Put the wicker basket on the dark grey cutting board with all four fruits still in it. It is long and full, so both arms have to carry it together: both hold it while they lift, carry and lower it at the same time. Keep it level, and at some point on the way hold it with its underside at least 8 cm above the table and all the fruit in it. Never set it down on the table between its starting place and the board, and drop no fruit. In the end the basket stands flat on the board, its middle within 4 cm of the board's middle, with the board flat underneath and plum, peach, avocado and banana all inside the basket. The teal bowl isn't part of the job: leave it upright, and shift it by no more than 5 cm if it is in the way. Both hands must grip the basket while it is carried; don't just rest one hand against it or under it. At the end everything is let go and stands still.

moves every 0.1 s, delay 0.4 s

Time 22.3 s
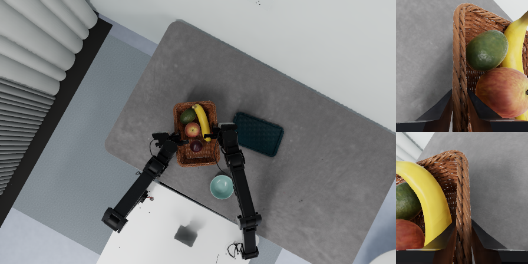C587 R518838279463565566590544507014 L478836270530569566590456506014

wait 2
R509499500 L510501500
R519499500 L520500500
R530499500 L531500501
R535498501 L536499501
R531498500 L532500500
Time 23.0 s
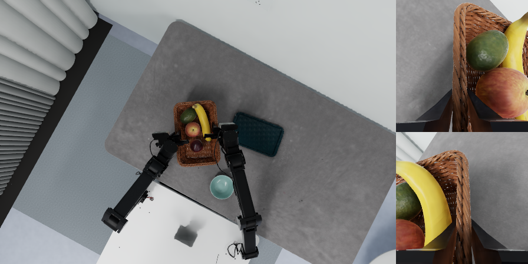C587 R519836280463564567590543508014 L479836270530568566589455506014

R531499499 L532501500
R534500499 L535503500
R536501499 L538503499
R521500499 L522503499
R521501499 L522504499
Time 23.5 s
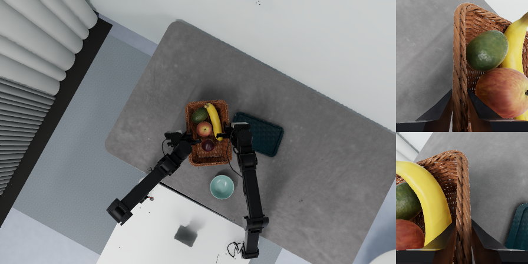C587 R532836280463564568590543508014 L492835270531568567589454506014

R528501500 L529504499
R536502499 L538505499
R521504499 L521506498
R520506499 L520508498
R526506501 L526509499499499503490
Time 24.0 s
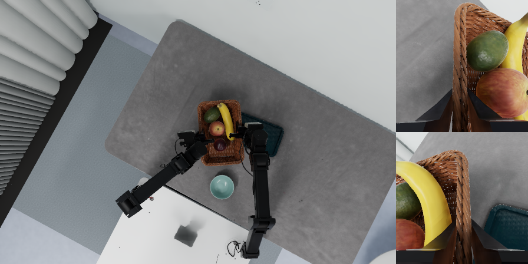C587 R548835280464563568590543507014 L508835271531568567588454506014

R535507500 L536510499
R520506499 L521509498
R519508499 L520511498
R526509500 L526513500499499503490
R534511499 L535515499
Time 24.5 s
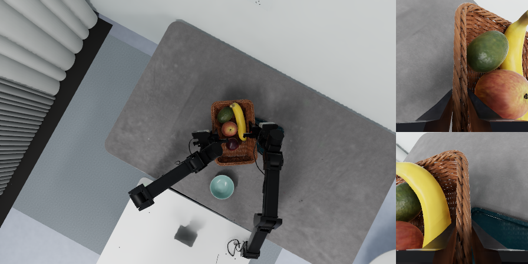C587 R562836281464563569590543507014 L521835271531567567588453505014

R519510498 L520513498
R517513499498499502490 L518515499499500503490
R523516500 L523519500499499503490
R530521499 L531524499
R524526498499498502490 L526530498499500503490
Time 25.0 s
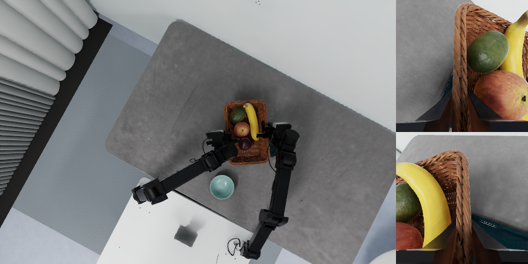C587 R578838281465563569590542507014 L538838271532567567588453505014

R517527499499499503490 L517531499499500503490
R511525500499499503490 L512529500500499503490
R505518500500498503490 L507522500500499503490
R501515500 L503520500
R498514500 L499519500
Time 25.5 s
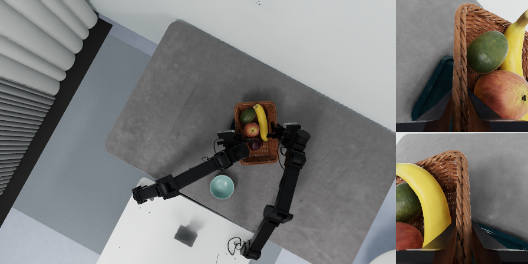C587 R591846281465564569590542506014 L550846271532568566588453505014

R497515500 L498520500
R497514500 L498518500
R497511500 L498516500
R496509500 L498514500
R496509500 L497514500
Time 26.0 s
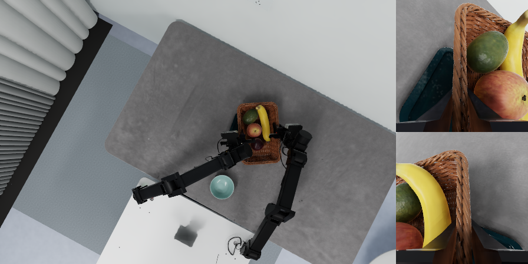C587 R595853281465564568590543507014 L554853271532568567588453505014

R495510500 L497515500
R495512499 L497517500
R495510499 L497514500
R496506499 L496511500
R496505499 L496509500
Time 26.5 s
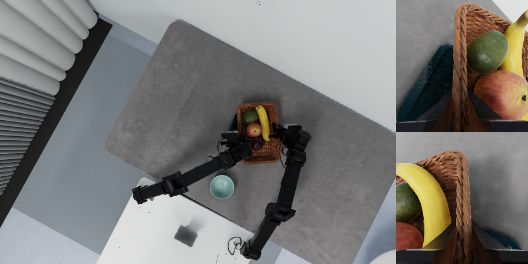C587 R595857281465564569590543507014 L555856271532567567588453505014

R495505499 L496509500
R495505499 L496509500
R495505499 L496509500
R496504499 L496509500
R496503499 L496508500
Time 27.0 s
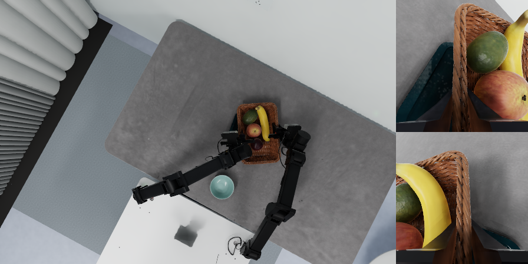C587 R595858281465563569590543507014 L555858271532567567588453505014

R496503498 L496507500
R496503498 L496506499
R496502498 L497505499
R497502498 L497505499
R497502498 L498505499
R497502498 L498504499
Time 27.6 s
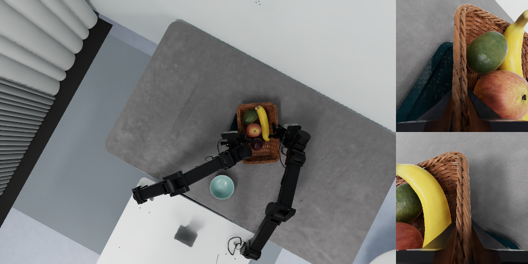C587 R595858281464563569590543508014 L555858271531567567588453506014

R497502498 L498504499
R497502498 L498504499
R497502499 L498504499
R497501499 L498504499
R498501499 L498504499
R498501499 L498504499
R498501499 L498504499
